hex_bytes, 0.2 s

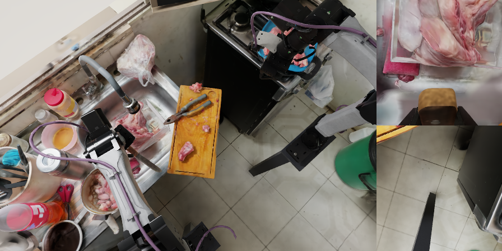R 252 674 423, -21 97 10, 47 1 88, 90. L -238 770 193, -15 94 30, 68 -12 72, 20. Camera 1064, -1 95 31, 100 1 0

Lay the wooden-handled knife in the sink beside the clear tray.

9395C19628C267B50C199A2B82293D74099A4DDFFF
